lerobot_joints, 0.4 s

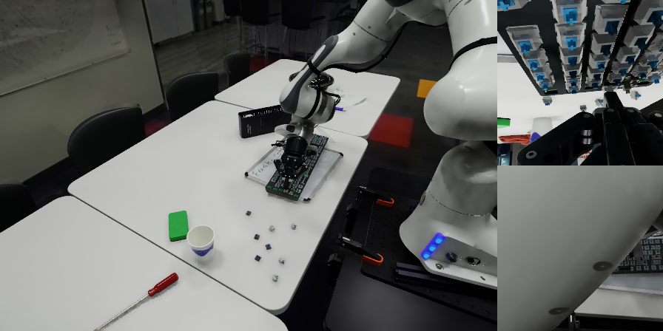R joints -61 53 27 -117 14 129 -143, 414 -115 52, -10 73 -67, -100 -7 7, 2. Camera 154 567 689, 41 -68 -60, -87 -50 -2
{"j1.pos": -61.3, "j2.pos": 52.6, "j3.pos": 26.6, "j4.pos": -116.6, "j5.pos": 13.5, "j6.pos": 129.1, "j7.pos": -142.6, "grip.pos": 3}

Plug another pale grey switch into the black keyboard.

{"j1.pos": -65.3, "j2.pos": 54.4, "j3.pos": 27.1, "j4.pos": -116.3, "j5.pos": 14.4, "j6.pos": 126.8, "j7.pos": -149.2, "grip.pos": 0}
